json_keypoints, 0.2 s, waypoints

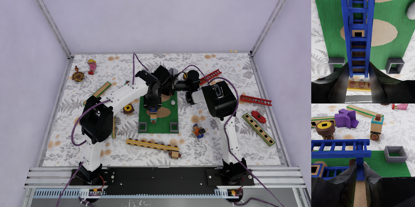R 433 18 70, 0 100 2, 100 0 2, 11. L 312 36 89, 25 -4 -97, 3 -100 4, 31. Camera -169 11 944, 51 1 -86, 1 -100 -1
{"right": {"points": [433.4, -102.2, 68.2, 417.6, 17.8, 69.7, 448.4, 17.9, 70.2]}, "left": {"points": [282.2, 40.2, 205.2, 312.4, 10.4, 90.1, 311.0, 61.3, 87.8]}}

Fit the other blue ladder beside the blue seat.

{"right": {"points": [433.4, -103.2, 66.0, 421.9, 16.7, 67.0, 441.9, 16.9, 67.1]}, "left": {"points": [277.1, 38.6, 211.0, 305.0, 25.7, 94.5, 304.4, 45.7, 93.9]}}
